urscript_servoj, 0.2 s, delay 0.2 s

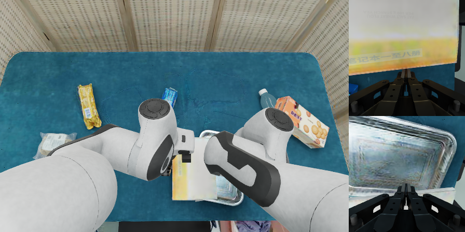R joints 8 1 0 -154 24 144 30, 365 -162 90, -17 22 -96, -99 -7 16, 1. L joints -19 8 -11 -144 -15 142 27, 358 13 91, -22 -9 -97, -98 -1 22, 1. Camera 225 -7 880, 37 1 -93, 5 -100 1
servoj([0.1480, 0.0231, 0.0061, -2.6804, 0.4193, 2.5211, 0.5262]) # right
rq_move(251) # right
servoj([-0.3231, 0.1423, -0.1984, -2.5074, -0.2627, 2.4830, 0.4636]) # left
rq_move(251) # left

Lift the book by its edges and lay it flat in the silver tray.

servoj([0.0868, -0.0020, -0.0541, -2.6623, 0.3645, 2.4439, 0.5110]) # right
rq_move(255) # right
servoj([-0.4134, 0.3049, -0.2280, -2.2526, -0.1748, 2.4077, 0.3594]) # left
rq_move(255) # left
